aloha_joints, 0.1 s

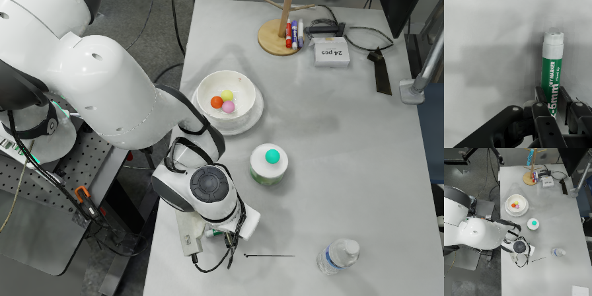R joints -13 38 6 -130 4 172 -46, 533 -47 21, 9 7 -99, -57 82 0, 17. Camera 604 -292 985, -15 43 -89, 94 34 0
[-0.225, 0.657, 0.113, -2.263, 0.071, 3.008, -0.807, 0.20]

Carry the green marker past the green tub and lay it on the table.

[-0.227, 0.664, 0.116, -2.257, 0.078, 3.010, -0.815, 0.00]
